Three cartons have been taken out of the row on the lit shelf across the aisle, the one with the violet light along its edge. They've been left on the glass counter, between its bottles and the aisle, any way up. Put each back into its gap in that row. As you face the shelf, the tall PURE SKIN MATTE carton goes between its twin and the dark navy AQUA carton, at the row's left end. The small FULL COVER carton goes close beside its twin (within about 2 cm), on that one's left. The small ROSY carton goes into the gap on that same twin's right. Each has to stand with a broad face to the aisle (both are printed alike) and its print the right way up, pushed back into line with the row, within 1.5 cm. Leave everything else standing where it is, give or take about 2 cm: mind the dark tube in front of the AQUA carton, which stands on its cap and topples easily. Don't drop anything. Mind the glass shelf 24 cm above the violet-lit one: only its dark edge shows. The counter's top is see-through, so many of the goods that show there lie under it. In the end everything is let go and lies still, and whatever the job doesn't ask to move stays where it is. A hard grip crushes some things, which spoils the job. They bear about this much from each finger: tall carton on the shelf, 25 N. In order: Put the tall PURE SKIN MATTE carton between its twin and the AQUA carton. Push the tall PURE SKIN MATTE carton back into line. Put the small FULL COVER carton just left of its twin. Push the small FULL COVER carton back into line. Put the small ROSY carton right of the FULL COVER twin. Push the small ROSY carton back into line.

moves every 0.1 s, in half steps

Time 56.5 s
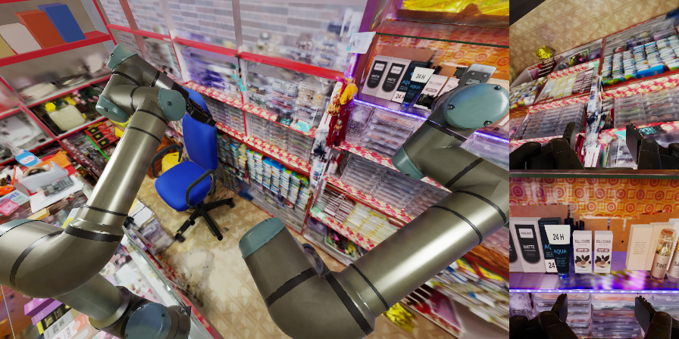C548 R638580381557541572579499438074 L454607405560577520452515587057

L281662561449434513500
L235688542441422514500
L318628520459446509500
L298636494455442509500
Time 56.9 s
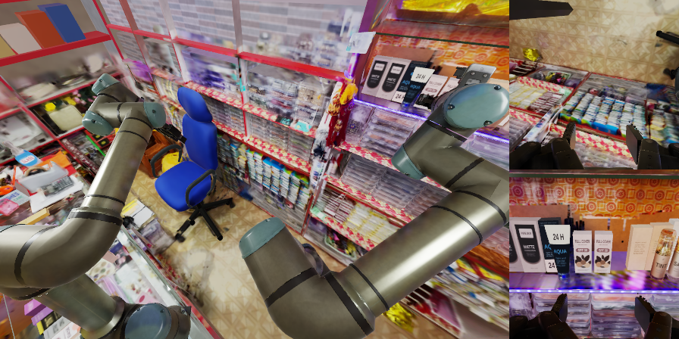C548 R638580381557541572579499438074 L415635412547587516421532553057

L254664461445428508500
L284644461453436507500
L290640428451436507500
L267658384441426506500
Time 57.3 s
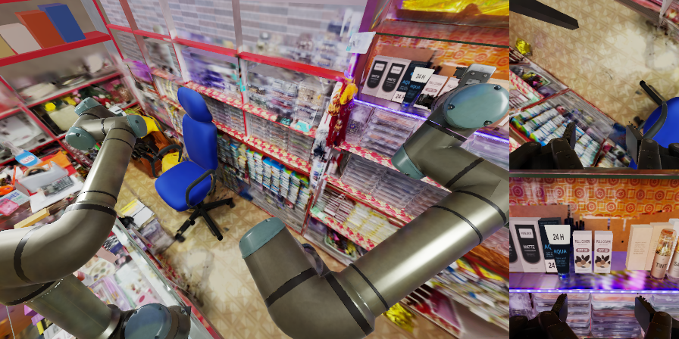C548 R638580381557541572579499438074 L374662402537593505407537504057

L297636396450436505500
L324626372452438501500
L321634332446432500500
L344614349454442501500
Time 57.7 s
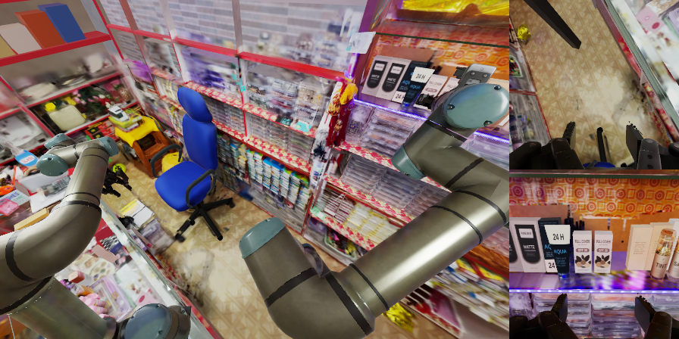C548 R638580381557541572579499438074 L337688375537592489417528452057

L380596346458448499500
L389596326454446497500
L373618273442432494500
L417590308452446495500
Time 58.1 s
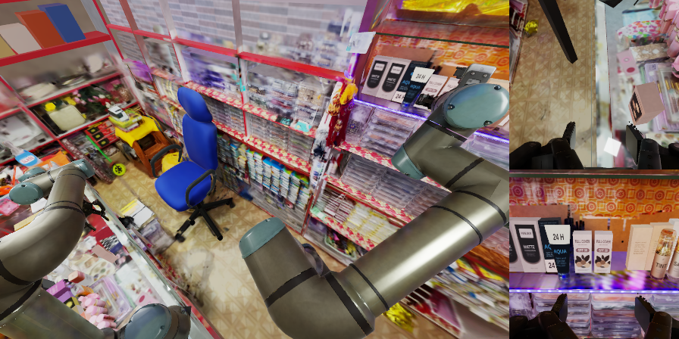C548 R638580381557541572579499438074 L317706342545586477440510421057

L448564352464460496500
L474538408478476497500
L489518459490490497500
L499506488
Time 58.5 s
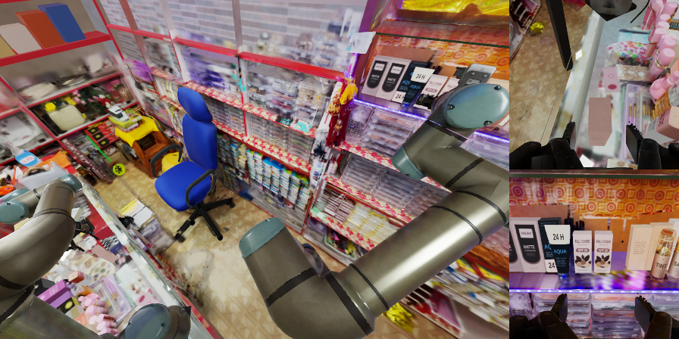C548 R638580381557541572579499438074 L312712327550582473452500412057

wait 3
L506506496
L512510495502502500500
L519518491
L518520493
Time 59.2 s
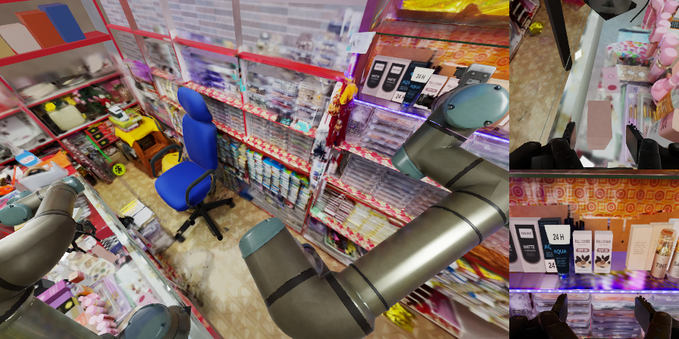C548 R638580381557541572579499438074 L314715325550582473452500412057

L519526491
L517526493
L518526493
L514518495
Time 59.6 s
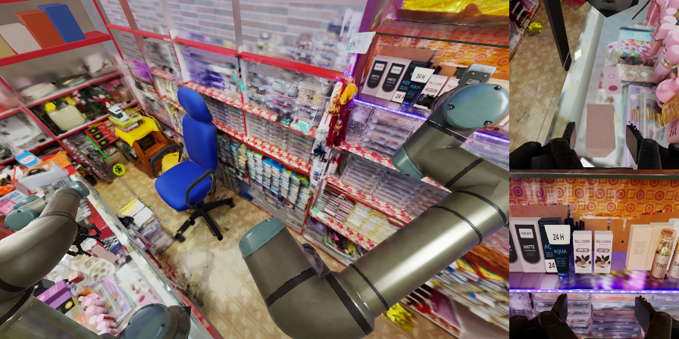C548 R638580381557541572579499438074 L317720324550582473452500412057

L512514495
L510514497
L508510499500500500467
L504504500500500500467
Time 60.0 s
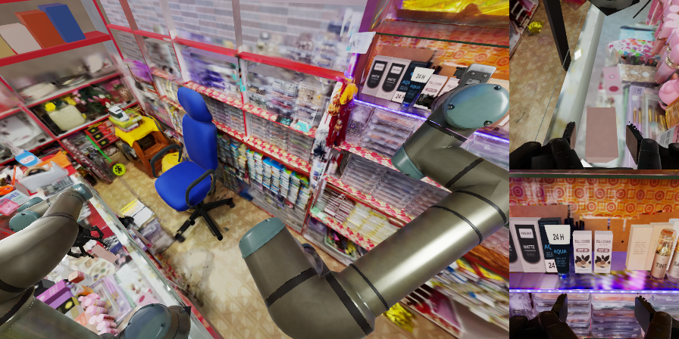C548 R638580381557541572579499438074 L318722323550582473452500412049

L502498500500500500467
L502498500500500500482
L502498500500500500494
L502500500500500500494
L500500500500500500494
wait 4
L500488500
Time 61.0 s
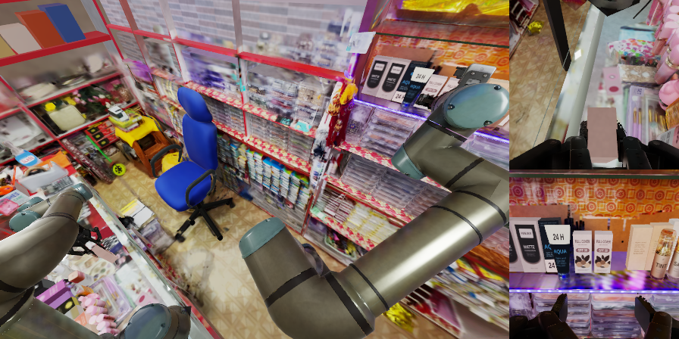C548 R638580381557541572579499438074 L318722323550582472452500412029

L500476500
L500434500
L500402500
L500378502
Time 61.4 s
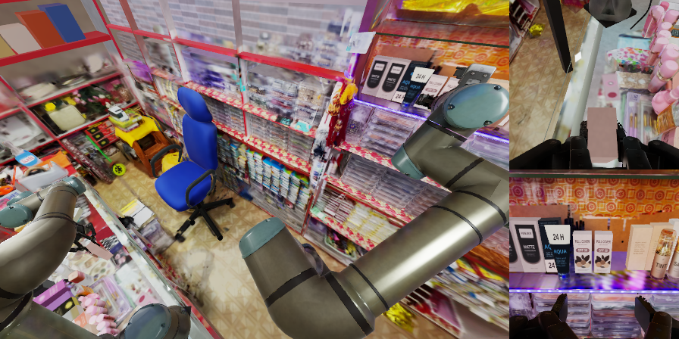C548 R638580381557541572579499438074 L318709323550582472452500412029

L500380500
L498380500
L500380500
L498380500
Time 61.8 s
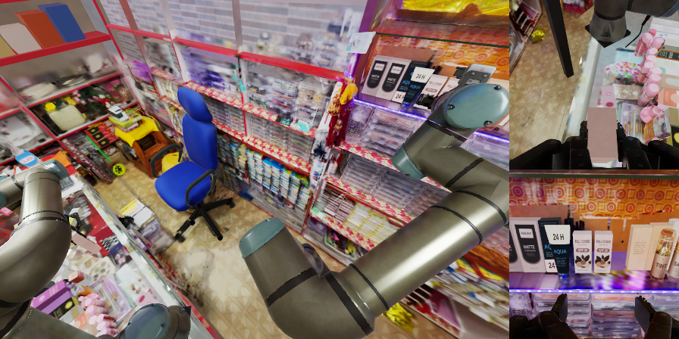C548 R638580381557541572579499438074 L318686323550582472452500412029

L500380500
L498426500
L500470500
hold
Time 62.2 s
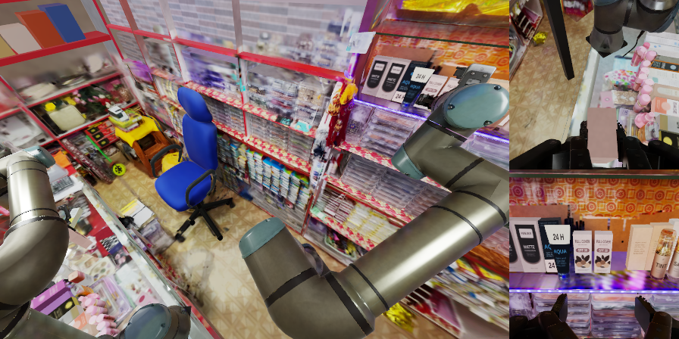C548 R638580381557541572579499438074 L318674323550582473452500412029

hold
L504502506502502500490
L514500529508506503490
L530494566516512507490
L551488602525520512490
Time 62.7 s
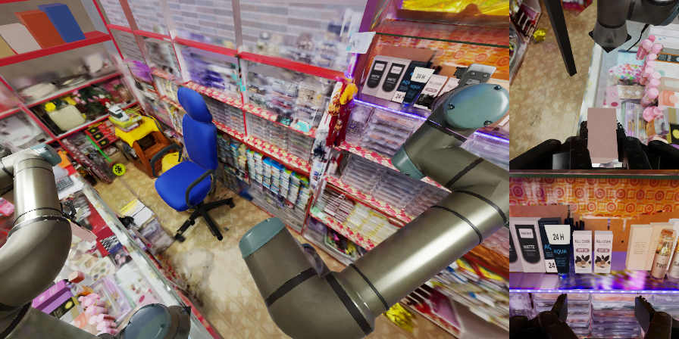C548 R638580381557541572579499438074 L322674331546585476447504415029

L573480631535526514490
L600472651543534515490
L627458665549538515490
L657446671555544514490
